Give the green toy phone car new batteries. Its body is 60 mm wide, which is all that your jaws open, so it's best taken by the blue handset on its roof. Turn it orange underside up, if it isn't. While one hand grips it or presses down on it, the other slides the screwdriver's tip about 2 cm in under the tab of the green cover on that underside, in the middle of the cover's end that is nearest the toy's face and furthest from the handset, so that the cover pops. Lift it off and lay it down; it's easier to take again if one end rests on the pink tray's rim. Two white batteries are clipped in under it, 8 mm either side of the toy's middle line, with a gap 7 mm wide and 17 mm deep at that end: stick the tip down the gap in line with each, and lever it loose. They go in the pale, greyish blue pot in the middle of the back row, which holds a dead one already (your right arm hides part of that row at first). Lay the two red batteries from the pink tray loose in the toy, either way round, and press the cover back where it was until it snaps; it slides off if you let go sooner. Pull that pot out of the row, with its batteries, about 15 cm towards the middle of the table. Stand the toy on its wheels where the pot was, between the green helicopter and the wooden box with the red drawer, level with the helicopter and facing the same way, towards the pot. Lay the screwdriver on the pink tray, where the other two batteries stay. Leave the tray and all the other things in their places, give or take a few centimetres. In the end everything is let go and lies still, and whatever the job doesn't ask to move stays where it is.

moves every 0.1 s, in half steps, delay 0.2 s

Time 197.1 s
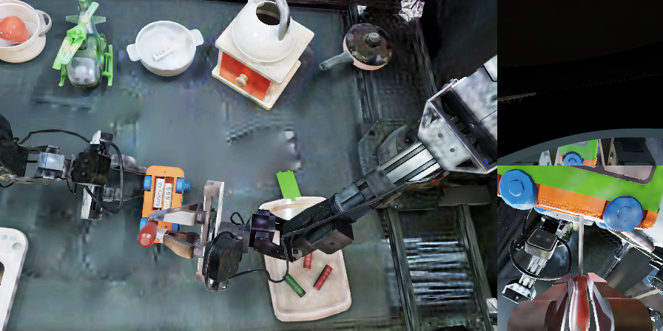C568 R489646281401512512496553415015 L488675305591542502505485599022

R500484498
R500484498
R500484498
R500484498
R500486498
R500488498
R500494498
R500496498
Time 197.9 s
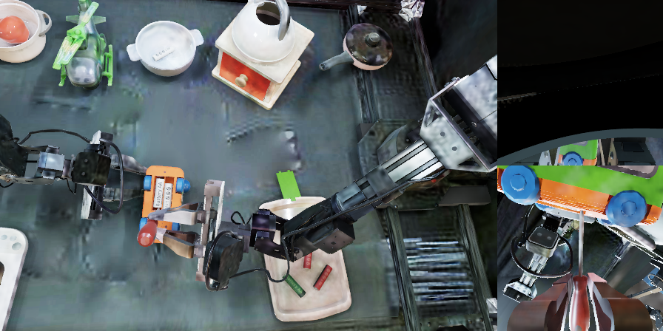C568 R489644281401511512496553415015 L488675305591542502505485599022

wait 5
R500502502
R500506502
R500510502
R500512502
R500516504
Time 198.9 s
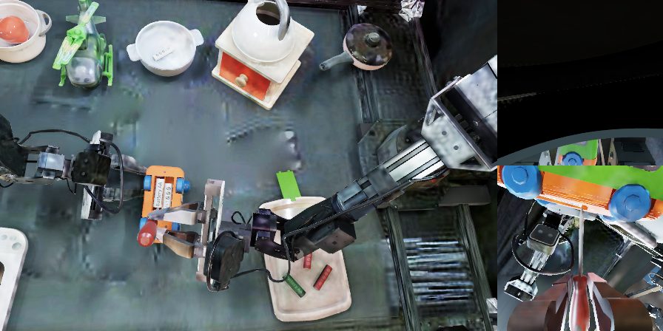C568 R489643281401510511496553415015 L488675305591542502505484599022

R502522504
R502522506
R500522506
R500524506
R500524506
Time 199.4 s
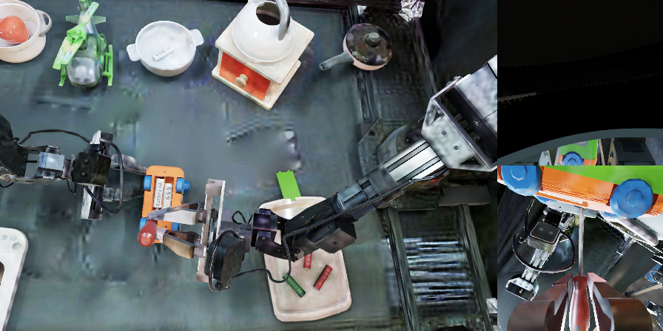C568 R489643281401509511495553415015 L488675305591542502505484599022

R502524504
R500520504
R500514504
R500508502
R500502502
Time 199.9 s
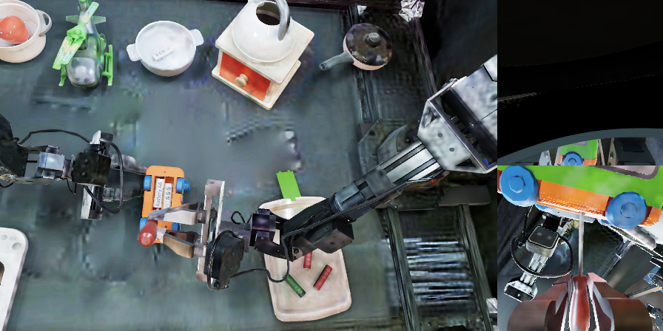C568 R489645281401510511496553415015 L488675305591542502505484599022

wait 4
R502506500
R502508504
R502510504498500502490
R499510508
R499512508496500502490
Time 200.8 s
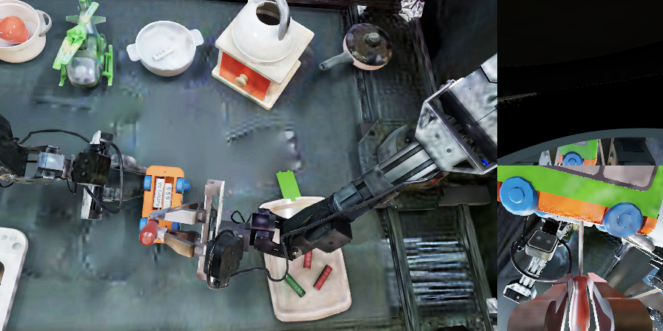C568 R489647282401511511496552415015 L488675305591542502505484599022

R499512508
R501512508
R499510508
R501510508
R501510508
